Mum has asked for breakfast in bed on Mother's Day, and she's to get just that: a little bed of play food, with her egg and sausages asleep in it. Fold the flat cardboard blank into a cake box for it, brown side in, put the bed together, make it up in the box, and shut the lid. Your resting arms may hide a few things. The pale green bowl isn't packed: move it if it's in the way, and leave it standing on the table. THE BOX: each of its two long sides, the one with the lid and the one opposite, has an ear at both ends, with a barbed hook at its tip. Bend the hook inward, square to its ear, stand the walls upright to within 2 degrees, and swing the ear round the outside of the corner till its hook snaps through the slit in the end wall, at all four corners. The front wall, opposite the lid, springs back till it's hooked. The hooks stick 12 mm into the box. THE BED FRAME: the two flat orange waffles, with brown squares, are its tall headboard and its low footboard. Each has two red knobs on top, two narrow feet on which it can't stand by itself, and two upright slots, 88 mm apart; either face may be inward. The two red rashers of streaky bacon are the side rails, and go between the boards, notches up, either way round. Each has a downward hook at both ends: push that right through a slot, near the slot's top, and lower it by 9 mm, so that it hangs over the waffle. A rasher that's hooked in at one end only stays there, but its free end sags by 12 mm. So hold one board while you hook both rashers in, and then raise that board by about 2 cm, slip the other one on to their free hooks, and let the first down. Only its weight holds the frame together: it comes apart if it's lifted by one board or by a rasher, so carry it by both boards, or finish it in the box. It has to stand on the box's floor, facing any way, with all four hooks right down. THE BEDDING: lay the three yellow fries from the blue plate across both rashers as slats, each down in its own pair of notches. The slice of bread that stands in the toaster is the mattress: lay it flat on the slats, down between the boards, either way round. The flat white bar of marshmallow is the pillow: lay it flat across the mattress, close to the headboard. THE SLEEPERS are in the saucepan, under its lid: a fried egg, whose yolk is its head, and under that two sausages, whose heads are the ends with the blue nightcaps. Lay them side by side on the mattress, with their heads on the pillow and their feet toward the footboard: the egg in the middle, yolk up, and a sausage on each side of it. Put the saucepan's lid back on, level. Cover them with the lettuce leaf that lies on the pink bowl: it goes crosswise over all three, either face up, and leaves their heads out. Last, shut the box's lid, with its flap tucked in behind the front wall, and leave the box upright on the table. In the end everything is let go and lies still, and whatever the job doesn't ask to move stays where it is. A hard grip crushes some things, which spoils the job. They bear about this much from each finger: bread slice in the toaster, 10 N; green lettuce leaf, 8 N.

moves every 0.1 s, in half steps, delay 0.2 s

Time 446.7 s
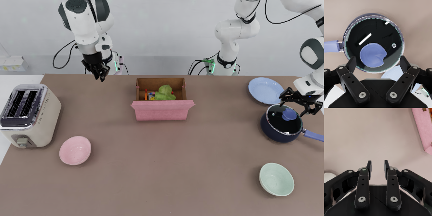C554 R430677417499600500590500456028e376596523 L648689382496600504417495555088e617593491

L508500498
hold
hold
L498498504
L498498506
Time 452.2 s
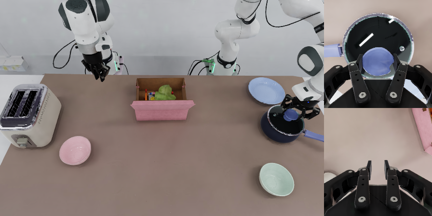C554 R430677417499600500590500456028e376596523 L651696380498600502417497556062e618594488

L502490506
L502492506
L502494506
L502496506
hold
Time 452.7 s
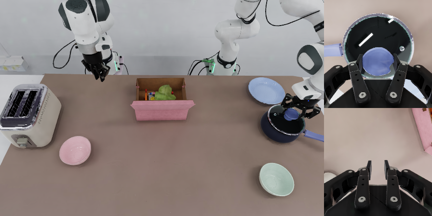C554 R430677417499600500590500456028e376596523 L651695380499600501418499557062e617594490

hold
hold
hold
hold
hold
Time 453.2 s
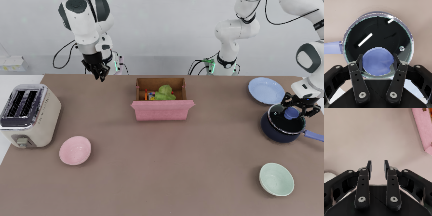C554 R430677417499600500590500456028e376596523 L651694381500600500417500556062e617593491

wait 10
L504506496
L504512496
L504516496
L502518496
L502520498
L500518500
L500514502
L500508502
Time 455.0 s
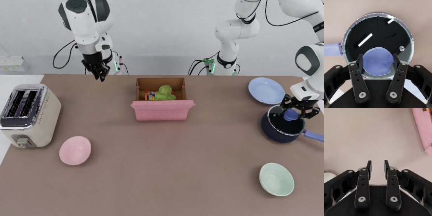C554 R430677417499600500590500456028e376596523 L651697381500600501417500556062e617594489

L500504502
L500504502
L500504502
L500504502
L500504502
L500504502
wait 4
